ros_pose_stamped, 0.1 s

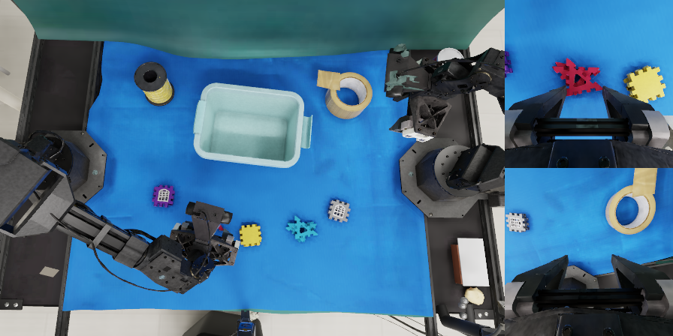R 104 -294 190, 5 21 -98, 98 -18 1, 60. L -137 100 26, 46 -12 -88, -26 -97 0, 52. Camera -158 20 819, 21 -2 -98, 1 -100 2
right_pose: {position: {x: 0.1037, y: -0.2936, z: 0.1902}, orientation: {x: -0.765, y: -0.635, z: -0.086, w: 0.068}}
right_gripper: {position: 0.0602}
left_pose: {position: {x: -0.1365, y: 0.0996, z: 0.0262}, orientation: {x: 0.961, y: -0.128, z: 0.243, w: 0.031}}
left_gripper: {position: 0.0520}

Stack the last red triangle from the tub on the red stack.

right_pose: {position: {x: 0.1037, y: -0.2938, z: 0.1901}, orientation: {x: -0.765, y: -0.635, z: -0.086, w: 0.068}}
right_gripper: {position: 0.0606}
left_pose: {position: {x: -0.1316, y: 0.0979, z: 0.0284}, orientation: {x: 0.960, y: -0.124, z: 0.248, w: 0.034}}
left_gripper: {position: 0.0451}
